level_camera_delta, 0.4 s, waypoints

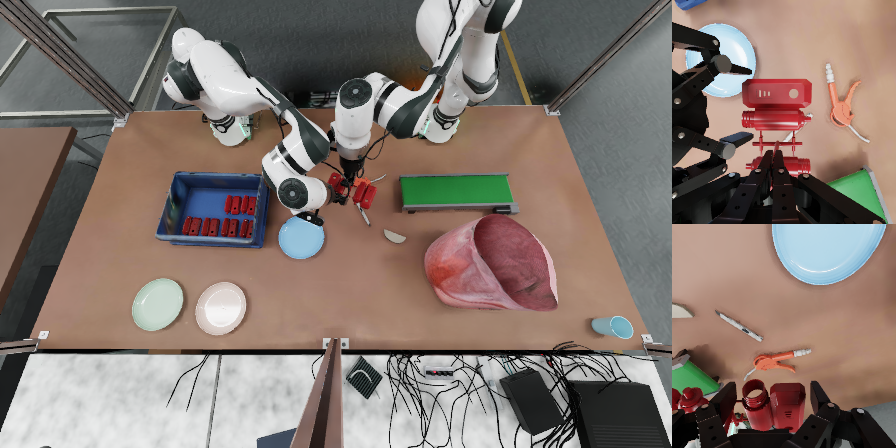R -29 796 403, 19 88 44, -92 0 40, 80. L 38 738 421, 0 100 -1, 39 1 92, 4. Camera 1056, -1 94 34, 100 2 0

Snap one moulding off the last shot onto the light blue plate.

R499504503499501500500 L500500500501504500496
